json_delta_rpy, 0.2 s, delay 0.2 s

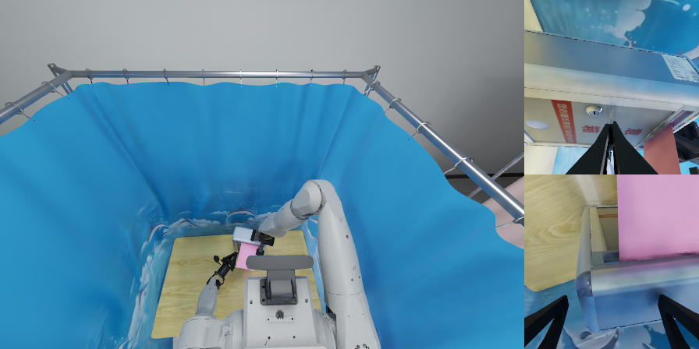R 503 23 291, 23 11 -97, 23 96 16, 89. L 470 188 159, 83 -56 7, 4 18 98, 4. Camera -42 67 1440, 69 -4 -72, -2 -100 3

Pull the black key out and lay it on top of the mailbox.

{"right": {"position": {"x": 2.8, "y": 0.4, "z": 6.1}, "rotation": {"roll": 0.1, "pitch": -0.2, "yaw": -0.1}}, "left": {"position": {"x": -6.4, "y": 2.8, "z": 7.8}, "rotation": {"roll": 2.4, "pitch": 0.3, "yaw": -0.3}, "grip": 0.00}}
